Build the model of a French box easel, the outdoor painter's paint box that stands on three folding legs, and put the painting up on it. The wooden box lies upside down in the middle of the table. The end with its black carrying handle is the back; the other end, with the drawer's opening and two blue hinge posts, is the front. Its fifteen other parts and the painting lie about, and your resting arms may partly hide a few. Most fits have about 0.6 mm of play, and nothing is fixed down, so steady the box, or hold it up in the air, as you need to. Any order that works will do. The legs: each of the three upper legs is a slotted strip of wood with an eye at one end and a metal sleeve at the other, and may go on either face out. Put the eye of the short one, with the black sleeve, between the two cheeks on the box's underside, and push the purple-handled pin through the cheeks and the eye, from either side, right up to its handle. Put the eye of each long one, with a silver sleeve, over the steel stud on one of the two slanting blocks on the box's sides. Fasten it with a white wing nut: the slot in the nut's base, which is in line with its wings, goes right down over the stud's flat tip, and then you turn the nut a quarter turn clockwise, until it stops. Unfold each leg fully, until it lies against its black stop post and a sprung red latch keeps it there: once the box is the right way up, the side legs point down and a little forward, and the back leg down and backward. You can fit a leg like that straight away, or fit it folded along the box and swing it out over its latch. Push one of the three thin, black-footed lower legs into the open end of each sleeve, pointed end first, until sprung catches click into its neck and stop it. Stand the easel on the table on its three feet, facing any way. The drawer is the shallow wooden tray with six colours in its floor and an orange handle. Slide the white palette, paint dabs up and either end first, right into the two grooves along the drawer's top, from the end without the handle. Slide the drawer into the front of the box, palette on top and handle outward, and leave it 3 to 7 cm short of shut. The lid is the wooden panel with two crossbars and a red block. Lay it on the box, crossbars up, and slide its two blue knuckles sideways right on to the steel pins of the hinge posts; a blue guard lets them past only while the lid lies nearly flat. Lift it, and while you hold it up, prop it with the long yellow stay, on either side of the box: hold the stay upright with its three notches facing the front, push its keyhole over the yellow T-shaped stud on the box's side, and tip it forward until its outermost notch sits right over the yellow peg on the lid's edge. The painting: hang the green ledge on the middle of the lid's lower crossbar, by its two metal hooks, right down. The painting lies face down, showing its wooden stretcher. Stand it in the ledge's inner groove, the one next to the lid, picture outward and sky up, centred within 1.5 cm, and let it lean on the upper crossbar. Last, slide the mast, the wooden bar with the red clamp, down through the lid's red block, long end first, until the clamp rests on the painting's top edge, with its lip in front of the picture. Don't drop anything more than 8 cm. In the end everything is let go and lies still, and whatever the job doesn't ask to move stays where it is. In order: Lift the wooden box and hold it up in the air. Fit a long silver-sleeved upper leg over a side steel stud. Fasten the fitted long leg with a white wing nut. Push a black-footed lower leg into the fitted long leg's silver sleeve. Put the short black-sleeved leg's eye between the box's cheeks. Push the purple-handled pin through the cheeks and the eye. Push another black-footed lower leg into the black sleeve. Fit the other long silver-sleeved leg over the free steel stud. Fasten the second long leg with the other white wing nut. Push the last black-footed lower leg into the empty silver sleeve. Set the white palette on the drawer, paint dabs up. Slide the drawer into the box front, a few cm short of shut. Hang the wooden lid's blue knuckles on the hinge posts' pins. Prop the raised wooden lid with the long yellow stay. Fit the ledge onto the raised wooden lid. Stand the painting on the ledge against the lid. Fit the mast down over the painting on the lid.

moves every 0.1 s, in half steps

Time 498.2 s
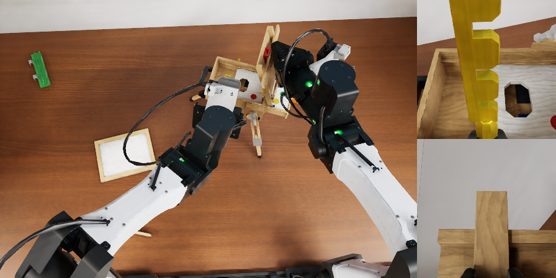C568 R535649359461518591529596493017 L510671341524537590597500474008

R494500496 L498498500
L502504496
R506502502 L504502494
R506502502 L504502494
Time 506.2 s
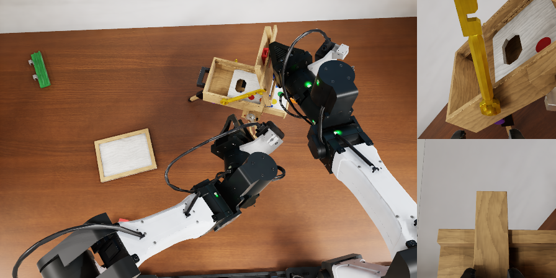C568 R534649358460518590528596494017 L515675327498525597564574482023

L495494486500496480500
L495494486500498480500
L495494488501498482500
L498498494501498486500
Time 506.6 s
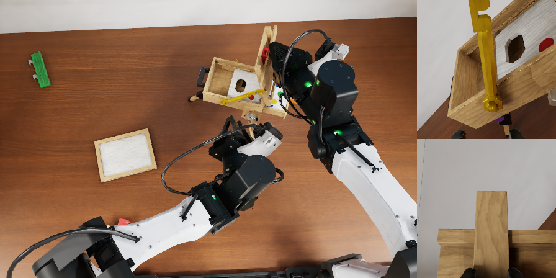C568 R534649358460518590528596494017 L514674326499525597568571483023

L500500498499498490500
hold
hold
hold
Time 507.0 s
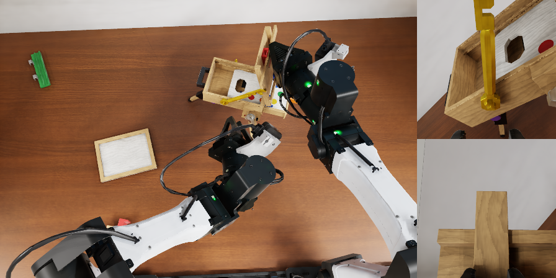C568 R534649358460518590528596494017 L514674325499525597571568483023

hold
R500502500500500500518 L486474507496494496505
R500500500500500500518 L471450516493488492505
R500500500498500500514 L478430524499488482500
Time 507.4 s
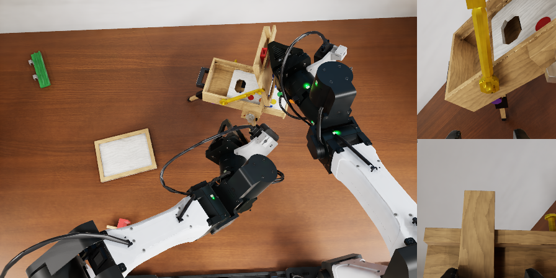C568 R534651359460519590531595493034 L512674324496531595569570480027

R500486498 L469434546504484472500
R500482498502500506500 L453464562500484474500
R500482500502500506500 L443490573494484478500
R500484498 L445496572494486478500
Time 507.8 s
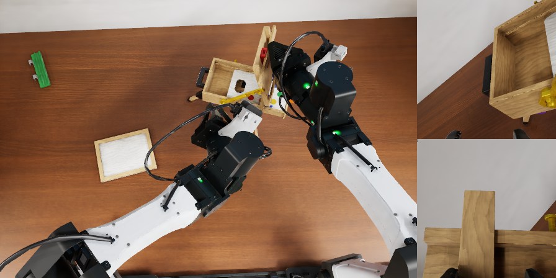C568 R534651359460519590531595493034 L502669332488532594577563489027

R500486498 L451498570496490476500
R500484500 L451508570494490478500
R498482500 L449516568494492478500
R498484498 L449520568494492480500
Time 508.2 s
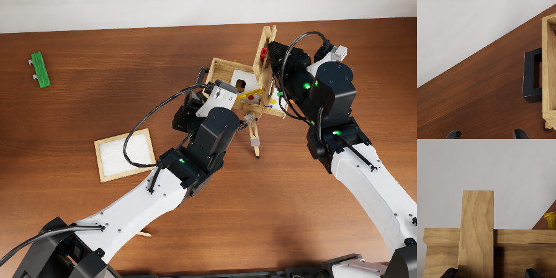C568 R534651358460519590529595492034 L491670341483535592584554495027

R498484500 L449526568494492480500
R509482481 L449526566494494480500
R517480465 L447524566496494480500
R522478450 L445522564498494480500
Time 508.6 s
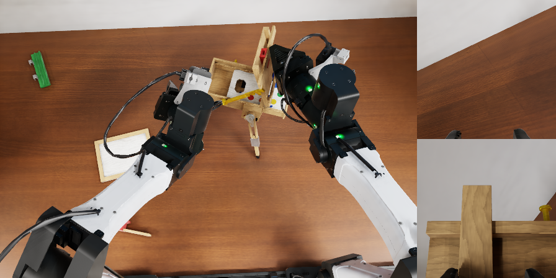C568 R535651355461521590529595491034 L480674349479539590588547500027

R524476444506498502500 L442524561499494482500
R526476444506498502500 L438526559499494482500
R524476444506496502500 L438526557499494482500
R515480463506496502500 L434530553499494482500
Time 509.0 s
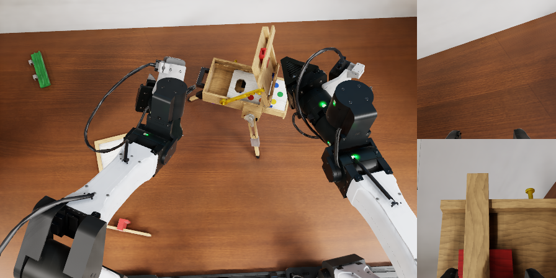C568 R540648347461521590529595490034 L467678356475541588591540507027

R505486482506496500500 L434528551499494482500
R497494492506496500500 L432528549501494484500
R498498494 L431528545501496484500
R498496496 L429530544501496484500
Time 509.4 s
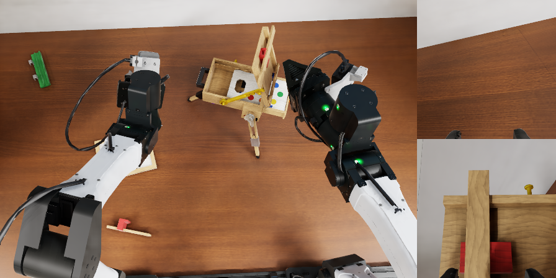C568 R540648345461521590529595490034 L455681361472543586593533514027

R498490496506496500500 L427532540501496484500
R498490496506496500500 L427536538501496484500
R500492498 L424536534501496484500
R502494498 L424536530501496484500
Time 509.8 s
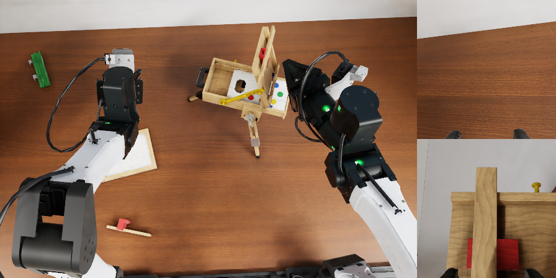C568 R540647345460519590529596493034 L441685364470544585594526520027

L422536526501496486500
L422538524503496486500
L421538522503496486500
L421542518501498486500
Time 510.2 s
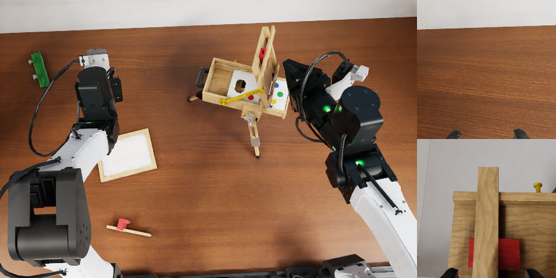C568 R540647345459518589529596494034 L427689366467544584594520527027

L419544514501498486500
L421542514503498486500
L421542510503498486500
L420544508503498488500
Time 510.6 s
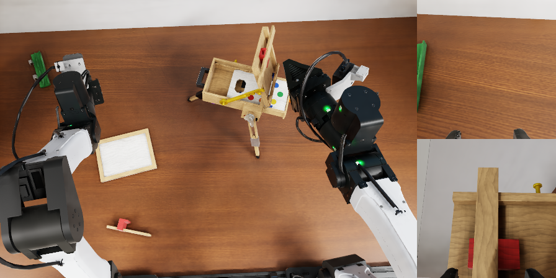C568 R540647345459518589529596494034 L414694366465544583594513532027

L420542506505498488500
L420544504505498488500
L422544502505498488500
L426544504505498490500
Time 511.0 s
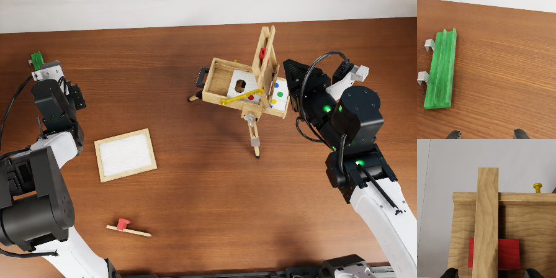C568 R540647345459518589529596494034 L400700364463544582592508538027

L446532506503502492500
L457530511504502494500
L463524517506504496500
L463528517506504496500
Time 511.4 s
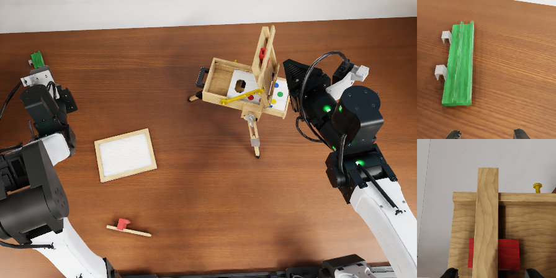C568 R540647345459518589529596494034 L394704364463544582592504539027

L465530513
L469526512502502496500
L471520514
L473518514
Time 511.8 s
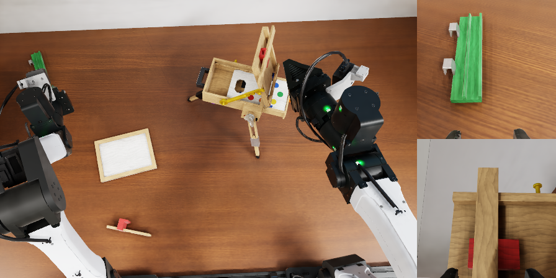C568 R540647345459518589529596494034 L391707364463544582592503540027

L473518512504502498500
L473520510
L475520510
L479516510
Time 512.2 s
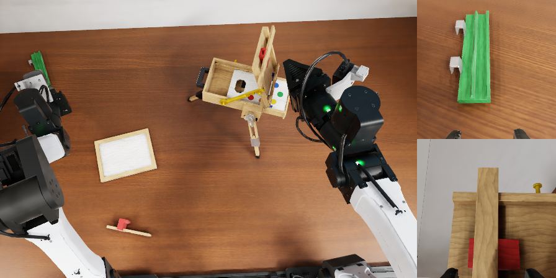C568 R540647345459518589529596494034 L389708364463544582591502541027

L483512511
L485508511
L485508511
L485510509
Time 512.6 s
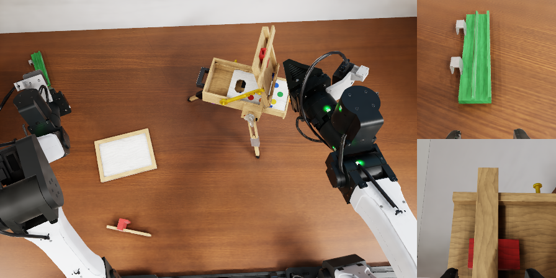C568 R540647345459518589529596494034 L388708365463544582591502540027

L485510509
L488510507
L496504504
hold
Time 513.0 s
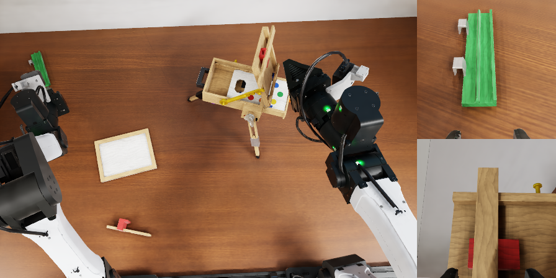C568 R540647345459518589529596494034 L387710365464544582592501540027

hold
hold
hold
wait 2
L490514521
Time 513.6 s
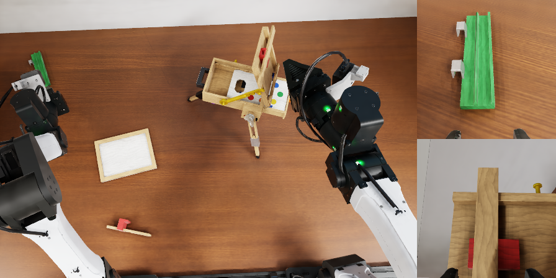C568 R540647345459518589529596494034 L387710366464543583592500539027

L483526537500498502500
L484528533
L488530527
L490520527
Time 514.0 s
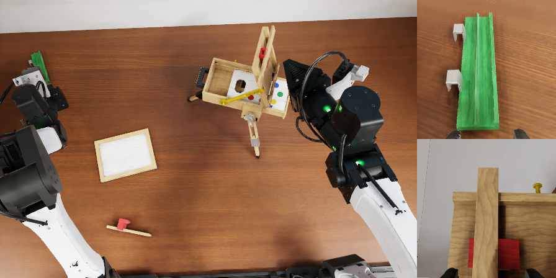C568 R540647345459518589529596494034 L384714372464543583592501539027

L490518529
L494518523
L497520516
L501520510
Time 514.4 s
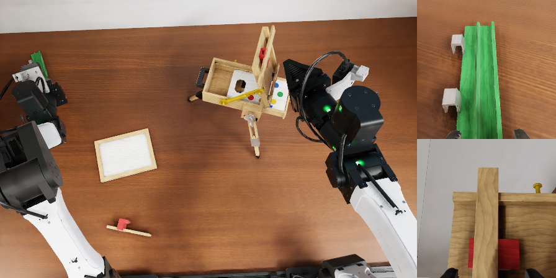C568 R540647345459518589529596494034 L382715376464541584592501539027

L501522508
L502520506
L502522506
L502522506
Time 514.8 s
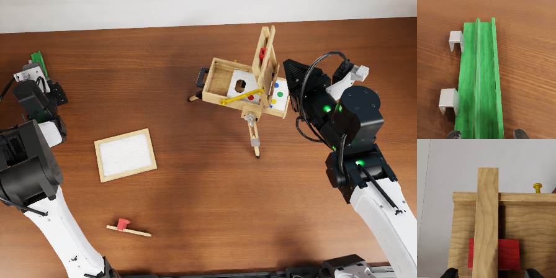C568 R540647345459518589529596494034 L381718377464542584592501539027

L502520506
L504514502
L504508502
L504506500
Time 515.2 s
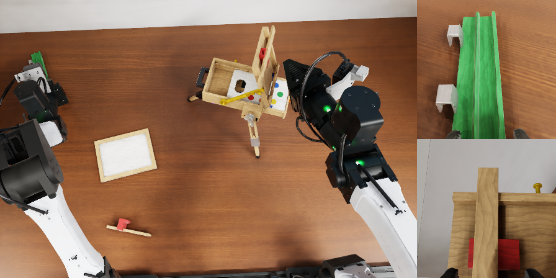C568 R540647345459518589529596494034 L381719378464542583592501539027

L504506500
L506508500
L504506500
L502506498
L502506498
L502504500
L504504500
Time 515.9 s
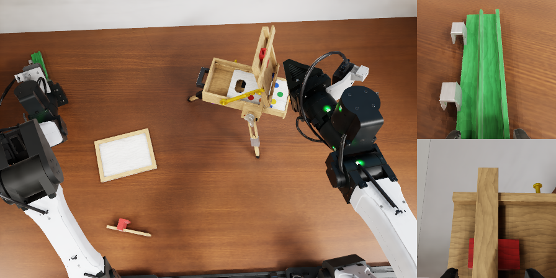C568 R540647345459518589529596494034 L381719377463543583591501540027

L504502502
L504502502
L504502502
L504502502
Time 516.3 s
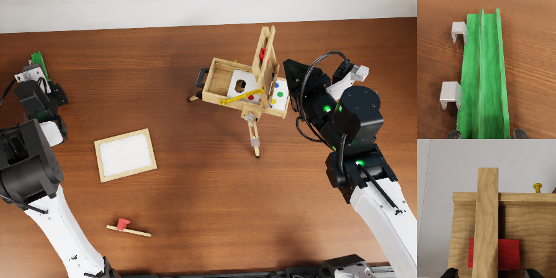C568 R540647345459518589529596494034 L381720377463543582591501541027

hold
hold
hold
L502502500502500498472
L502502500502500498472
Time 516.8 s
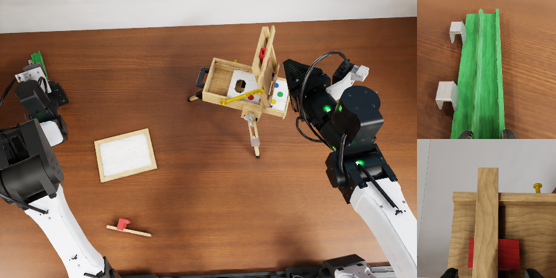C568 R540647345459518589529596494034 L381720378463543582591501541016

L502502500500500498484
L502502500500500498484
L502502500500500498484
hold
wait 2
